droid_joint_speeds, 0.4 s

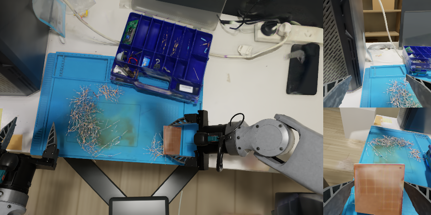R joints -35 -9 -6 -119 35 -7 30, 264 -90 72, 10 82 -56, 99 -2 14, 71. L joints 159 -74 -105 -144 -19 1 -4, 289 227 147, 96 -13 -25, -14 -99 -1, 83. Camera 137 -16 858, 26 -6 -96, -2 -100 6

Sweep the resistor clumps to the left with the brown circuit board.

[-0.19, 0.10, -0.12, -0.02, 0.01, -0.33, -0.40, 0.63, 0.00, 0.00, 0.00, 0.00, 0.00, 0.00, 0.00, 0.00]
